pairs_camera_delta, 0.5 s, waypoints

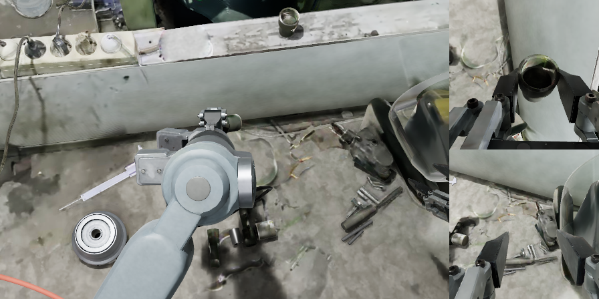R 318 41 960, -37 -32 87, 86 -48 19, 49. L -11 -39 975, 5 -27 96, -4 -96 -26, 35. Camera 1201, 0 -36 -93

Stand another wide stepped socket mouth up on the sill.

R: rotation rx=+0.0 ry=+0.0 rz=-0.1 grip=+1 | L: position x=-26 y=-88 z=-20 rotation rx=+2.7 ry=-11.4 rz=+17.4 grip=-35
